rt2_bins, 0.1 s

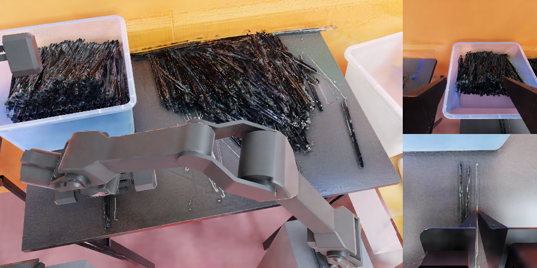R 208 133 33, 39 0 -92, 0 -100 0, 0. L 358 273 269, 75 2 -66, 2 -100 -1, 86. Camera -121 -2 708, 52 -8 -85, -18 -98 -1

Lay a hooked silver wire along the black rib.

0 128 128 128 128 128 128 255 128 128 128 128 128 128 0
